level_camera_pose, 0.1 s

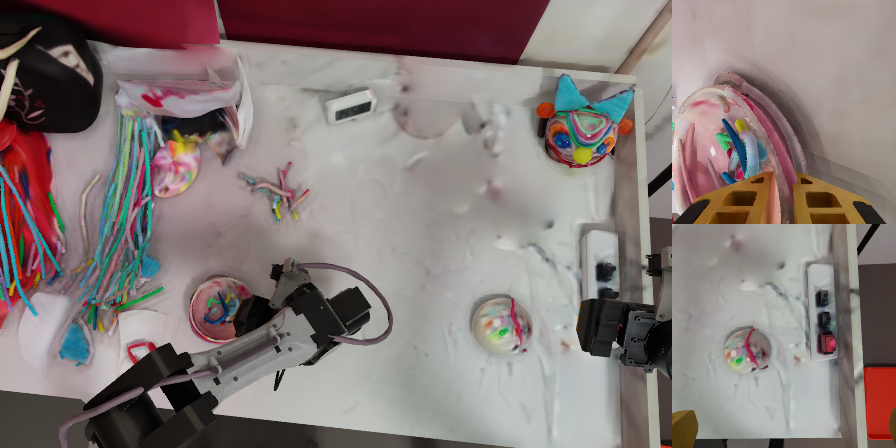R 347 754 108, 5 90 44, 99 0 -11, 94. L -136 1032 154, -54 78 33, 74 62 -25, 6. Camera 1061, 0 96 28, 100 0 0
R587688277505590544599500489094 L466758288446578533574562475006

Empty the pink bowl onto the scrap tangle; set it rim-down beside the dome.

L466758288447578533575561475000
